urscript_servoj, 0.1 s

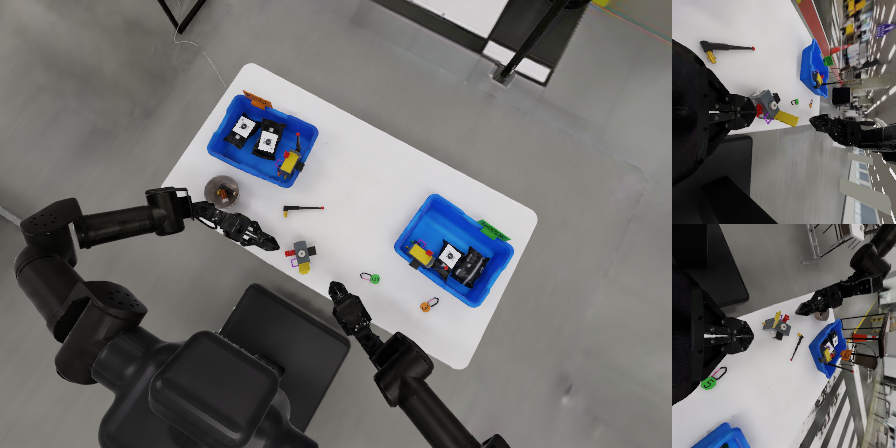R joints 114 -104 -76 -140 -56 23 -8, 282 -78 136, 31 63 -71, 90 -44 1, 0. L joints -10 70 -50 -103 29 -12 -41, 290 146 90, 7 -85 -52, -100 -9 0, 0. Camera 292 -82 1152, 15 9 -98, 52 -85 0
servoj([1.9967, -1.8103, -1.3199, -2.4376, -0.9799, 0.3943, -0.1344]) # right
rq_move(255) # right
servoj([-0.1767, 1.2210, -0.8708, -1.8037, 0.5134, -0.2153, -0.7143]) # left
rq_move(255) # left

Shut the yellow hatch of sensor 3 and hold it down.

servoj([2.0198, -1.8374, -1.3090, -2.4668, -0.9949, 0.4002, -0.2068]) # right
servoj([-0.1859, 1.1741, -0.8771, -1.7068, 0.4876, -0.2808, -0.7765]) # left
